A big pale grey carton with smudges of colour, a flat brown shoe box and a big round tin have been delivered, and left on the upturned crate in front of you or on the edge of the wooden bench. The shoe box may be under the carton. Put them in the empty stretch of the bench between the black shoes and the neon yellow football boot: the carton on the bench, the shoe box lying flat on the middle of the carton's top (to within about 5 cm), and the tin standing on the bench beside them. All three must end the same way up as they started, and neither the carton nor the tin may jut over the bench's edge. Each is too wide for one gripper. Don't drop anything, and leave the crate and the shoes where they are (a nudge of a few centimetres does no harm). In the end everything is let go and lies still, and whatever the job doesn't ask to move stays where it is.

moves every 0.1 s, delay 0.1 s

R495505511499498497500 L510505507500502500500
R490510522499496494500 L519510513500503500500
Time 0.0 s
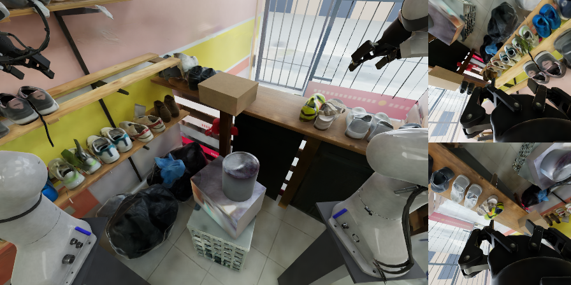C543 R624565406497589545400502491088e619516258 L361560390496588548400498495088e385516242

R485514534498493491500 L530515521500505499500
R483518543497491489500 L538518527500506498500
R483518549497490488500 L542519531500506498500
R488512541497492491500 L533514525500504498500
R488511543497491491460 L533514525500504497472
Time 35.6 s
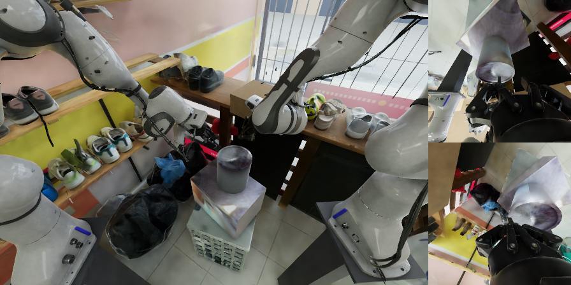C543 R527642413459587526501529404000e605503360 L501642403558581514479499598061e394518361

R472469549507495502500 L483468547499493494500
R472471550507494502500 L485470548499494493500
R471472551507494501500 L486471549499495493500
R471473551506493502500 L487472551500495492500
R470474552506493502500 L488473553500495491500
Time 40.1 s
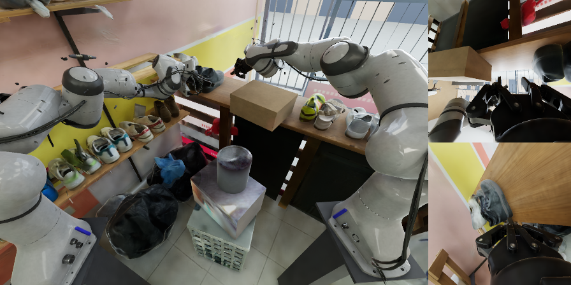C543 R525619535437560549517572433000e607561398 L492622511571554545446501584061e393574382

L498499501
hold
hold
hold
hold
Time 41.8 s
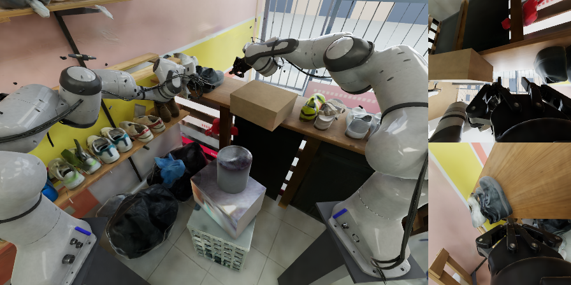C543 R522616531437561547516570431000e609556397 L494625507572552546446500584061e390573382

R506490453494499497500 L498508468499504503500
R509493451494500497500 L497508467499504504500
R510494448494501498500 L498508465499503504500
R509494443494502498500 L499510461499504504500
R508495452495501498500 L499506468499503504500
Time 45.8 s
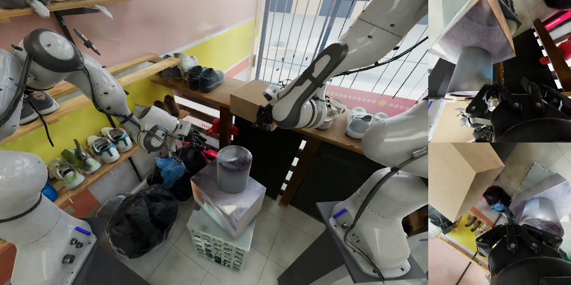C543 R546636421460584536504541409000e617500357 L488664419566572520473498596061e383543377

R506527476495499501500 L510500471499502504500
R504530477494498501500 L511500470499502504500
R503533476494496501500 L512501469499502504500
R503538473493495501500 L513503465498502505500
R501531479495495501500 L513501472499501504500
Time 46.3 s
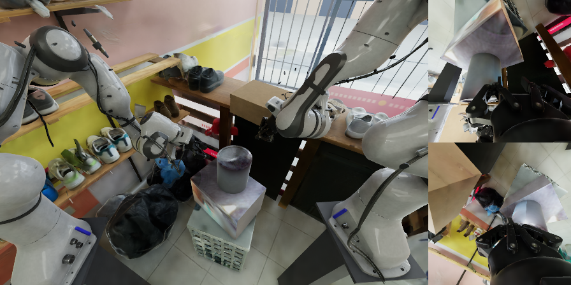C543 R549646413460587529503533406000e619504362 L489668409564575517475499597061e390540376

R499533479494493502500 L515501471499501504500
R498536479493492502500 L516501470499502504500e530488488
R498539479492491502500 L517502467498502505500e530488487
R496534483492492502500 L516501472499502504500
R493532488492492502500 L517500475500503504500
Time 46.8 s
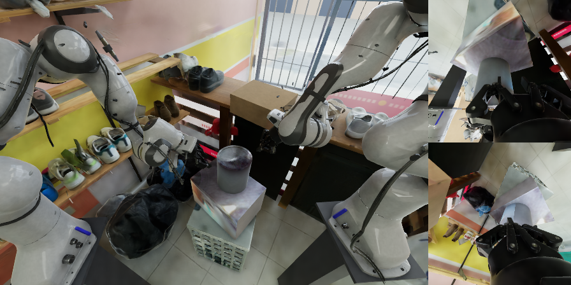C543 R551659403458589517508523403000e623512373 L492673398559579514475501597061e399538373

R492528492493492502500 L517499478501503503500
R492525494494492501500 L516499481501504503500
R492522495495492501500 L515498483501504503500
R492519495496493501500 L514497485501503502500
R493516496497493501500 L513497487501503502500
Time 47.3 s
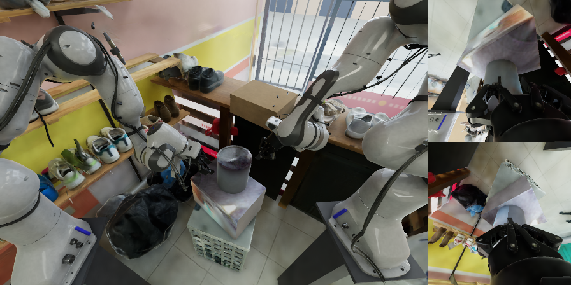C543 R550667399456589507513514402000e626519379 L494675391557581513476502597061e405538371

R494515496497493501500 L513496488501503502500
R494514497497494501500 L513496489501503502500
R495513497497494501500 L514496489501503502500
R495512498498494501500 L513495489501503502500
R495510499499495501500 L513495491501503501500
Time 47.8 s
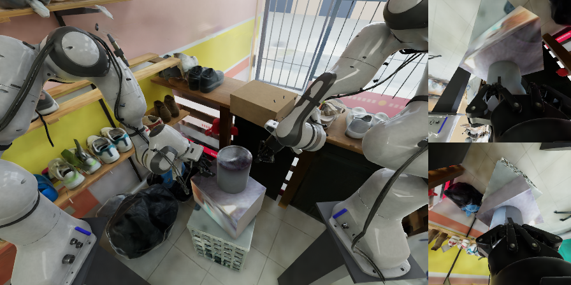C543 R549671397455589501516509402000e627523382 L496676388555583512477502597061e409537369

R495507500500495501500 L511494493501503501500
R496505500500496501500 L510493495
R496504500500496500500 L510493495
R497504500500496500500 L510493495
R497504500500496500500 L510493495
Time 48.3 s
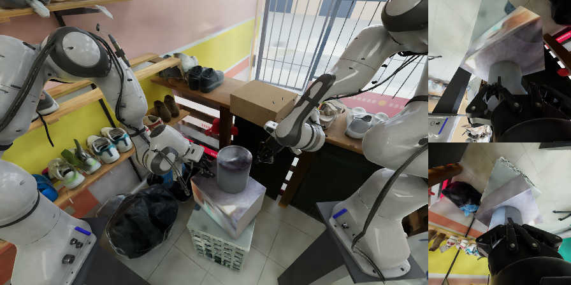C543 R549672397454589500517509402000e628524383 L496676387555583512477501597061e410537369

R497503501500497500500 L509494495
R498503500 L506496497
R499502500 L502499498
hold
L499502500
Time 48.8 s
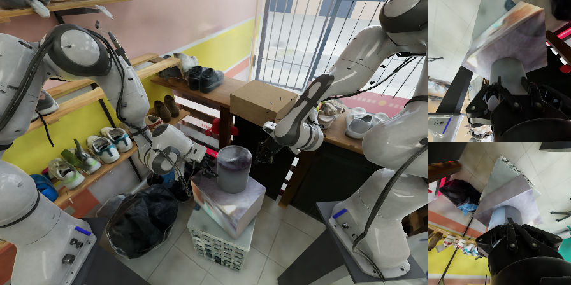C543 R548673397454589498520509402000e627525383 L499674386555583512480500598061e412536367

L499502500
hold
hold
hold
hold
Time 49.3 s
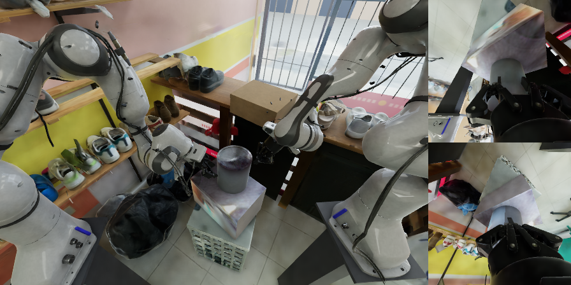C543 R548673397454589498521509403000e627525384 L498675386554583511479500598061e412535367

R494499499 L507499502
R488498498500500501500 L511498503500500499500
R485498497 L515497504
R487498498 L514498503
R487498498 L514498503500500498500
R487498499 L512499503
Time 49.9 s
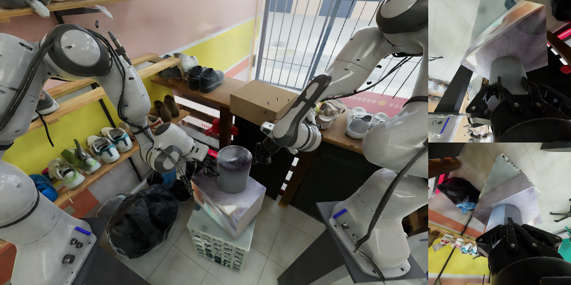C543 R545673396454589497523509403000e625526384 L501674387555583511479500598061e413535367

R487498499 L512499503
R487498499499502501500 L515499504
R487498499 L517498504
R488498499499503501500 L518498503
R488498499 L518498502501501497500
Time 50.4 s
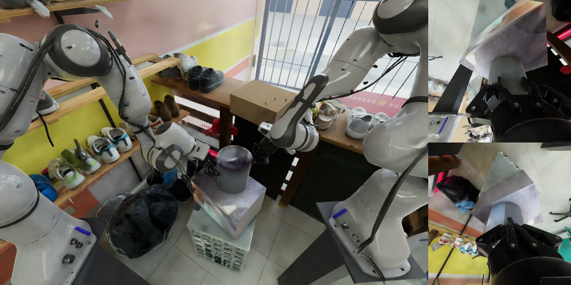C543 R543673396454589497524509403000e623526384 L501674388554583511479501598061e413535367

R488498499 L517498501501501497500
R488497498 L517498501501501497500
R488497498 L517498501501501497500
R488497498 L517498501501501497500
R488497498 L517498501501501497500
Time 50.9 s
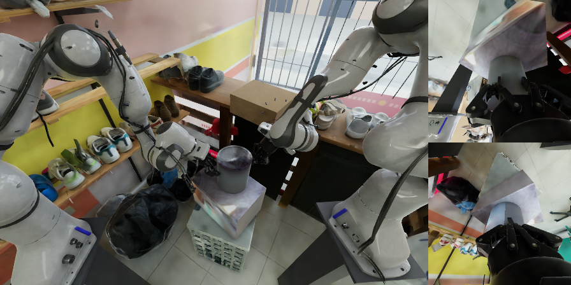C543 R543674396454589497522508403000e623526384 L501674388554583511478501598061e413535366

R488497498 L517498501501501497500
R488497498 L517498501501501497500
R488497498 L517498500501501497500
R488497498 L517498500501501497500
R488497498 L517498500501501497500
R488497498 L517498500501501497500
R488497498 L517498500501501497500
R487491498 L517492500501501497500
R487486498 L516487500501501497500
R486481498 L515481500501501497500
R486475498 L515476500501501497500
R486476497 L515476499502501497500
R486477497 L515478498502501497500
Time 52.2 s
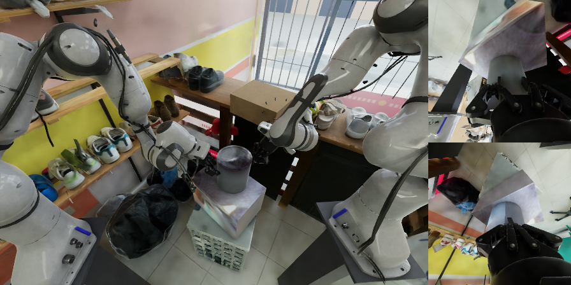C543 R543673396455589497521508403000e623525384 L501674388554584511478501598061e413535366

R486481495 L515480497501501497500
R487484494 L515483497501501496500
R487485493 L515484497501501496500
R487486493 L515484497501501496500
R487486493 L515484497501501496500
R487486493 L515484497501501496500
R487486493 L515484497501501496500
R487486493 L515484497501501496500
R487486493 L515484497501501496500
R487486493 L515484497501501496500
R487486493 L515484497501501496500
R487486493 L515484497501501496500
R500500500500500500500 L500500500500500500500
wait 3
R496499499500500501500 L504498500501501498500
R491497498500500502500 L509497501502502496500
R484495495499500503500 L517491503503502494500
R476493493499499504500 L524486505504502493500
R474486492499499505500 L527477506504502492500
R471479492500499505500 L530468507505502491500
R470474493500499505500 L529464507505502491500
R468469494501499505500 L527459508505502491500
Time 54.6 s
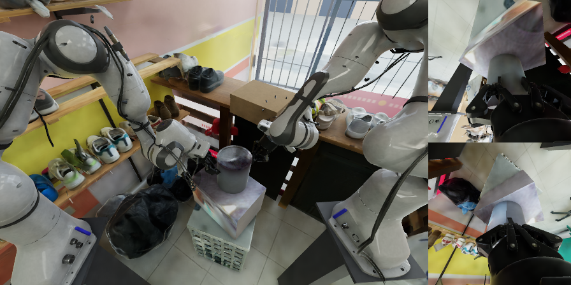C543 R542671397455589498521509403000e623523382 L501672389553584511478501598061e412533365

R465468495502499506500 L525458509505502491500
R500500500500500500500 L500500500500500500500
R500500500 L500500500500500500500
R505504497 L506504498
R505504498 L506503498
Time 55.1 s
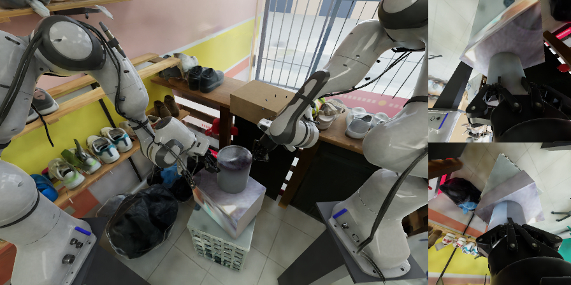C543 R542670398455589498521509403000e623522382 L502669389554583512478501598061e411532365

R505503498 L505503498e505504500
R504502499 L505503498
R504501499 L505503499
R504501500 L505503499
R504501500 L505503499
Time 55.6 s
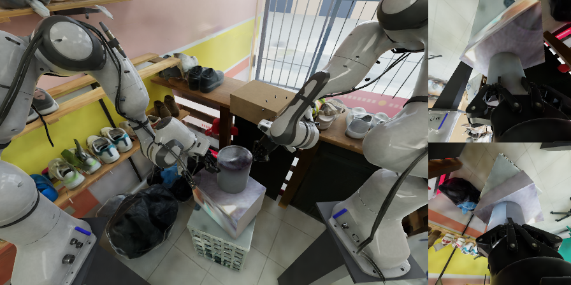C543 R543671397455589498522509403000e623523382 L502669389554583512478501597061e412532365

R503500500 L505503499
R502500500 L505502499
L505502499
L505501499
L505501499
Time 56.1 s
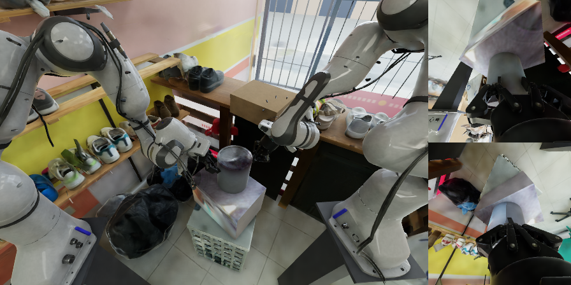C543 R544671397455589498522508403000e623523382 L502670389554584512478500597061e412532365

R502494500 L505501499
R503490501 L505501499
R504487502500501500500 L504501499
R502488501 L504501499
R501489499 L504501499
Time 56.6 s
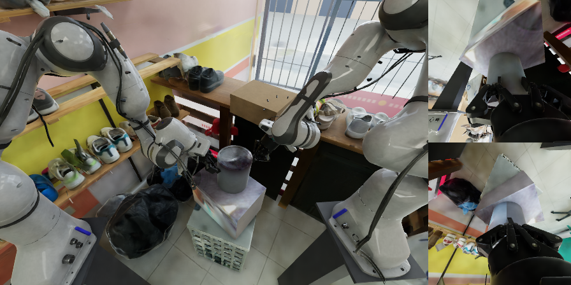C543 R544670398455589498520509403000e624523382 L502670389554584512478500597061e412532365

R498491497 L507500499
R495492495 L510499499501501498500
R493492495499499500500 L513498500502501498500
R492493495 L515497500502501497500
R493493495 L514497500502501497500
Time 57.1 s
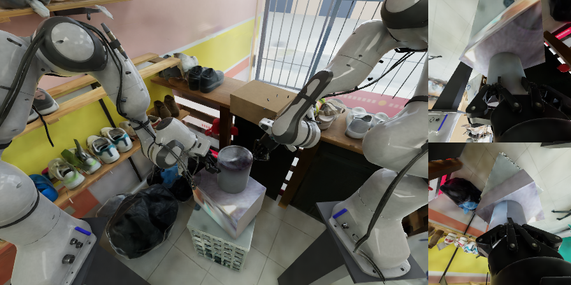C543 R543669398454589499520509402000e625522382 L502670389554584512478500598061e412532365

R493493495 L514496500501501497500
R493493495 L514496500501501497500
R493493495 L514496500501501497500
R493493495 L514496500501501497500
R493493495 L514496500501501497500
R493494495 L514496500501501497500
R493495496 L515496500501501497500
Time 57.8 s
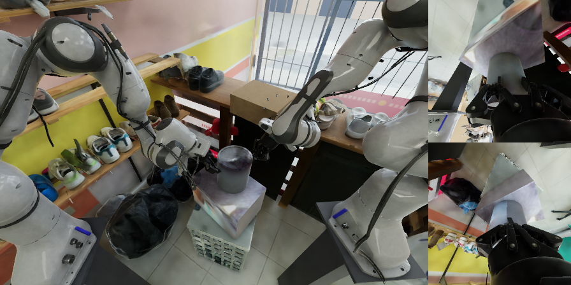C543 R543669398454589498520509402000e624521381 L502670389553584512478500598061e413532364

R493497496 L515496500501501497500
R494498496 L515495500501501497500
R494498496 L516495500501501497500
R494499497 L516495500501501497500
R494499497 L516495500501501497500
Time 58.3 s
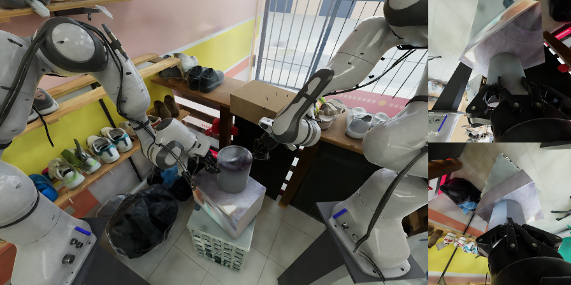C543 R543668397455589498521508403000e624520380 L502670389553584512478500598061e413532364

R494499497 L516495500501501497500
R494499497 L516495500501501497500
R494499497 L516495500501501497500
R494499497 L516495500501501497500
R494499497 L516495500501501497500
R494499497 L516495500501501497500
R479494493500498503500 L528484505503501494500
R464489489500497505500 L541473509505501491500
R454477487503496507500 L551455513507501488500
R444464486506495508500 L560436516508500485500
R439450493511495509500 L556423521508500483500
R434438501516496509500 L551410526509499482500
R425430514519496510500 L543397537509499481500
R500500500500500500500 L500500500500500500500
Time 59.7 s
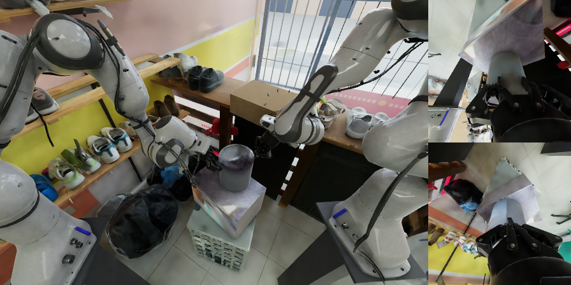C543 R545664398457590502522512403000e622515376 L504666390556582513478500597061e411531364

R500500500500500500500 L500500500500500500500
R492497502 L493515493499500503500
R496498504 L498508495
R497499504 L499503498
R497499504
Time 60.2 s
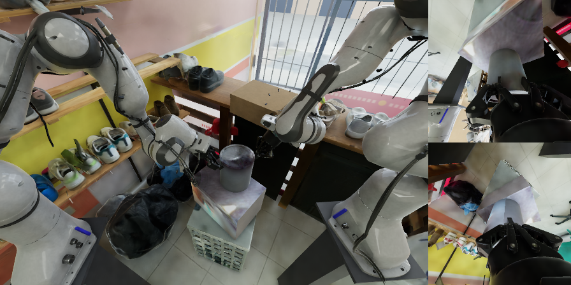C543 R546664397458591501523511403000e623514375 L505665390557581514477500597061e411530364

R497499504
R503501507501501502500 L492504497500501501500
R509502509500502502500 L486505496500502501500
R511503510500502503500 L484506496
R514507510500503503500 L481507497500503501500
R515511509499503502500 L480507499501503501500
R516513508499503502500 L479507501501503501500
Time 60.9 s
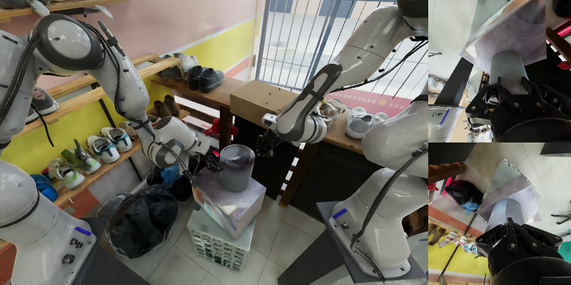C543 R547663399457590501522512403000e624515375 L504667388556582512478501598061e411531365

R516515508499503502500 L478507503502503502500
R517516509 L478507503502503501500
R518517510 L478507503502503501500
R518516511 L479506503502503501500
R516514511 L481504503502503501500
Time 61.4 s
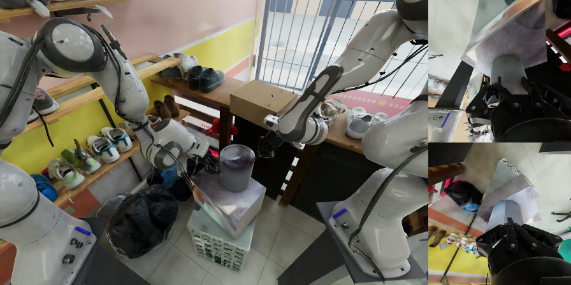C543 R548665398456590500520510402000e627517377 L502670388556582511479501598061e411533366

R515512510 L483501504502503501500
R514511510 L484499504
R514511510 L484498504
R514511510 L484498505
R514511509 L485498504
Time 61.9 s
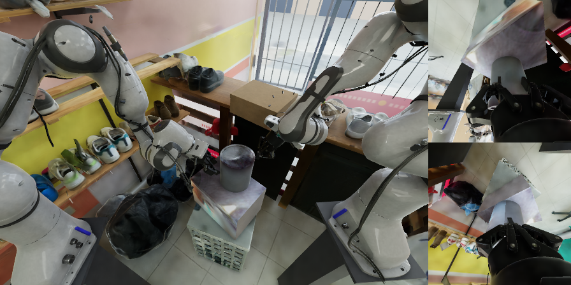C543 R549666399456590500519510402000e628518377 L500671388556582511480500598061e410534367

R512510507 L489498502
R507507505 L495497500
R502503502 L500497498
L502496498
L502496498
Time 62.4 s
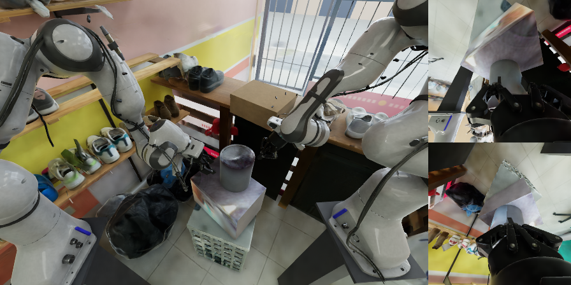C543 R553669401455589501518511402000e630520379 L497672389555583511481499598061e408533368

R499498500 L501497499
R500498500
R500498500
hold
hold
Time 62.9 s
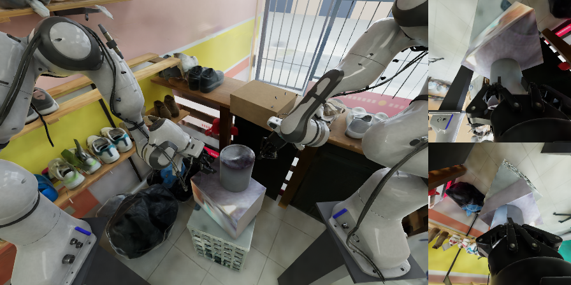C543 R552669401455589501519511402000e630521379 L497670389556582511482499598061e408533367

hold
hold
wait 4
R500500498
R500500497
R500500497
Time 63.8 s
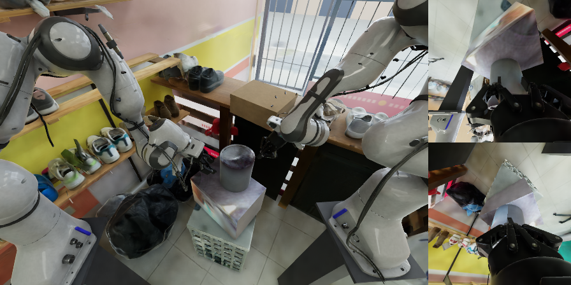C543 R552668402455589502519512403000e630520379 L497670389556582511482499598061e408532367

R501500498
R501500498
hold
hold
hold
hold
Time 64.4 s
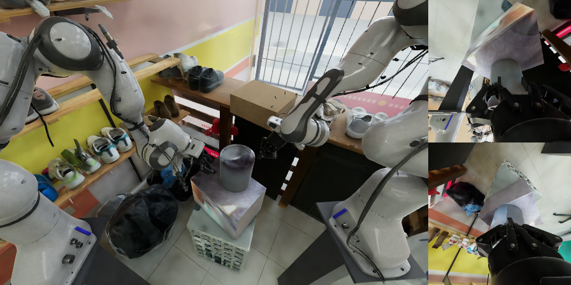C543 R552668401455589502519511402000e630520379 L497670388555583511481499598061e408532367

hold
R486502497 L515504505
R471504494 L530508508
R456498490500499502500 L546495511502500496500
R446492490500498505500 L556482512503500492500
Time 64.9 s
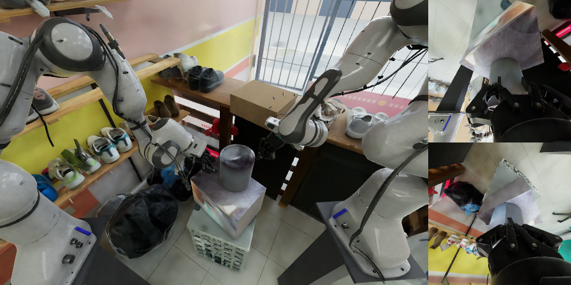C543 R550668399456590501519510402000e628520379 L499671389555583511481499598061e409533367

R448476495505498507500 L552461512504499489500
R439459495509497510500 L554440513506500486500
R434442504515497510500 L549424516506501485500
R428427510520497511500 L545409520506501483500
R418418519522496511500 L538398529506501481500
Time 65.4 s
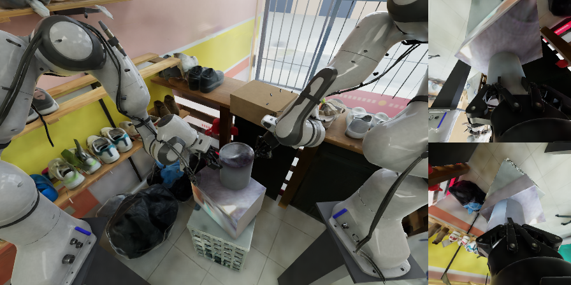C543 R545663400456590507519517403000e622516377 L504665394556582514479498598061e411531365

R409415525523494512500 L533394535506501480500
R500500500500500500500 L500500500500500500500
R500500500500500500500 L500500500
R523519492496501497500 L493512496
R518514499 L495508498
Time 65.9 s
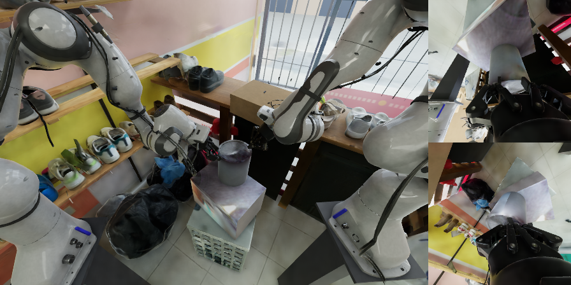C543 R541654404456589516520527406000e616509369 L503658398557581515477498597061e405526364

R508508500 L496505499
R502505501 L498504499
R500504501 L498503498
R500504501 L499503498
R500504501 L499503498
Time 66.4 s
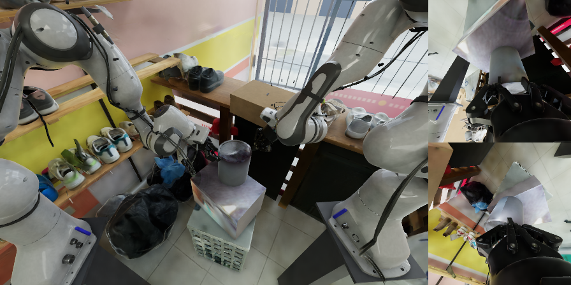C543 R544656404458589515520526405000e617509370 L502659398556581515477498597061e406527364

R500504501 L499502500
R499503501
R498502502
R498500503
R498499504 L501499502
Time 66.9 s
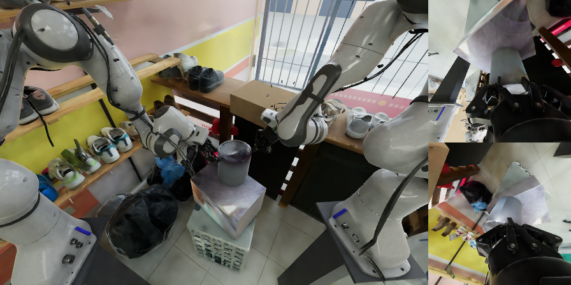C543 R544657403457589515520525405000e617510371 L502660397556582514477499597061e406527364

R499499504 L501499502
R499499503 L501499501
hold
hold
hold
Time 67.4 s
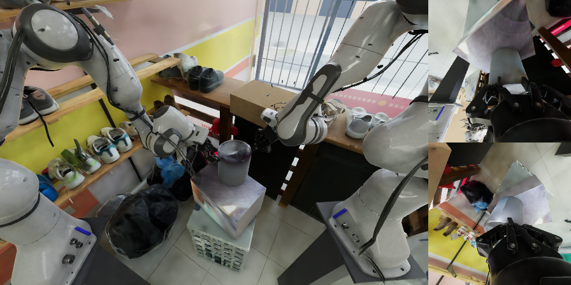C543 R544657404457589515519526405000e618511371 L502660398556581515477498597061e406527365

hold
hold
R504507499499502500500 L491506500500503501500
R507514499498504500500 L481511500500505501500
R508514499497504500500 L480512500500505502500
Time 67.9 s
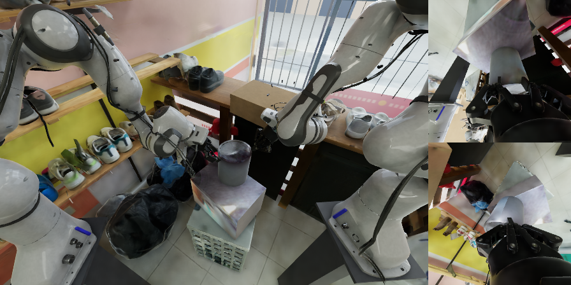C543 R544657404457589515519526405000e618511372 L501660398557581514478498597061e405528365

R506519498497505500500 L479515499499505502500
R503519499497505500500 L482516497499506503500
R501520499497505500500 L485515496498507503500
R500519499497505500500 L487514495498507503500
R500516500498505499500 L489512497498506503500
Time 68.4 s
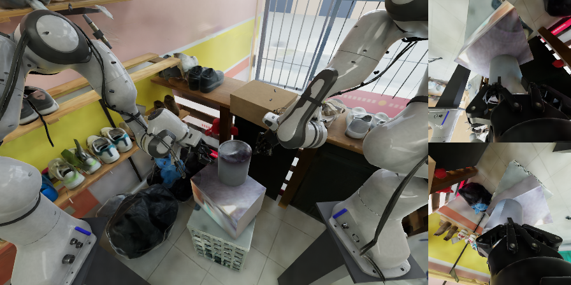C543 R546663403456589514514522404000e619516376 L495665399556582511483498599061e400531369

R500514500498504499500 L491510498499505502500
R499512500499504499500 L493510498499505502500
R498512500499504498500 L495510499499505502500
R498512500499504498500 L496511499498505503500
R497511500499504498500 L497510500498504503500
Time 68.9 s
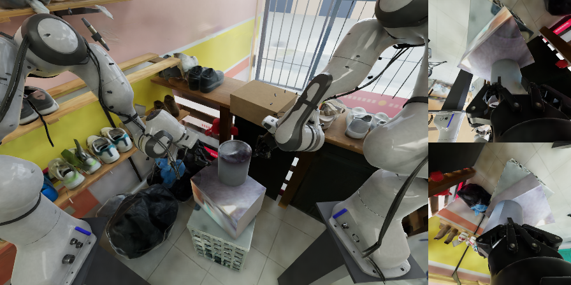C543 R546666403456589513511520403000e619520380 L492668398556582508488498599061e396533371

R498508500499503498500 L498507500499503502500
R500506501499503498500 L499505500499502502500
R501504501500503498500 L499504499
R502503501 L499503499
R502502501 L499503499
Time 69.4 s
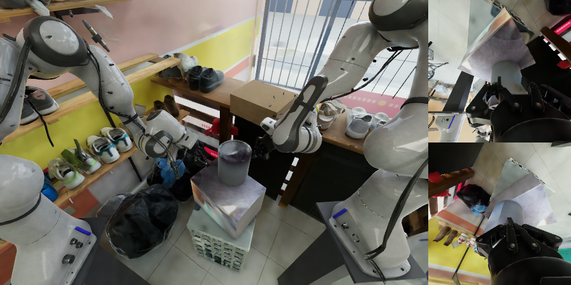C543 R545669403456589513510519402000e617522382 L491670398555583507490499599061e395534372

R502502500 L499502500
hold
hold
hold
R501498501
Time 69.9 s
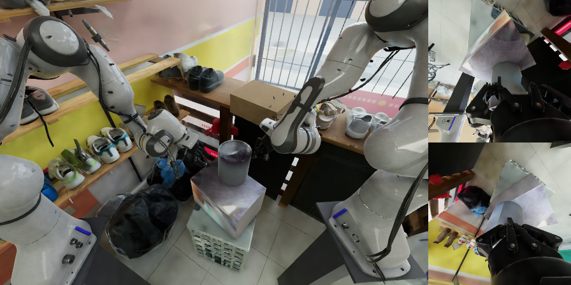C543 R545670403458590514509519402000e615522382 L491671398554584505491499600061e395534372

R501498501
R501498501
R501498500
R501498500
hold
